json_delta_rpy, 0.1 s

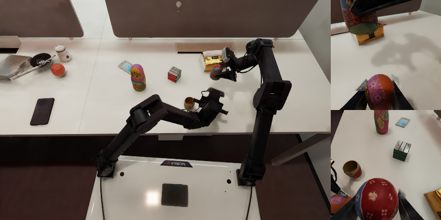R 465 -182 168, 4 83 -56, 100 -6 -2, 48. L 363 -175 85, 89 -35 -30, -38 -93 -3, 35. Camera -187 45 866, 51 2 -86, 6 -100 1

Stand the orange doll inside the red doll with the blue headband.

{"right": {"grip": 0.36}, "left": {"position": {"x": -1.1, "y": 13.8, "z": 11.5}, "rotation": {"roll": -0.2, "pitch": 0.0, "yaw": -5.5}, "grip": 0.23}}
